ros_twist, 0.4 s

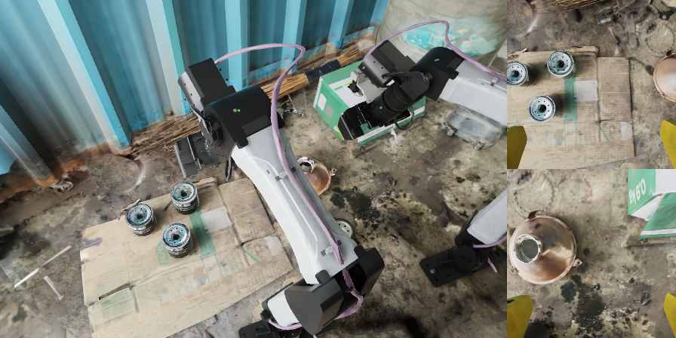R 320 -85 216, 40 6 -91, 14 -99 0, 94. L 272 279 311, 49 1 -87, 3 -100 0, 94. Camera -149 360 842, 56 -20 -81, -34 -94 0

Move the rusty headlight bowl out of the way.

right_twist: {linear: {x: 0.020, y: 0.094, z: -0.063}, angular: {x: -0.01, y: 0.03, z: 0.07}}
right_gripper: {position: 0.094}
left_twist: {linear: {x: 0.000, y: 0.000, z: 0.000}, angular: {x: 0.00, y: 0.00, z: 0.00}}
left_gripper: {position: 0.094}
